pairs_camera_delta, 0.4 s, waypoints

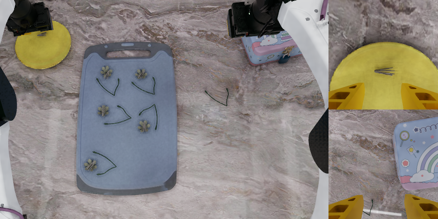R 185 -182 825, -4 2 100, 99 -11 4, 43. L -332 -210 973, -3 14 99, 98 -19 6, 38. Camera 871, -2 -36 -93

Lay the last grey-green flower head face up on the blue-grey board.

R: position x=+132 y=-71 z=+42 rotation rx=+4.6 ry=+4.6 rz=+10.1 grip=+1 | L: position x=+0 y=+0 z=+0 grip=+1
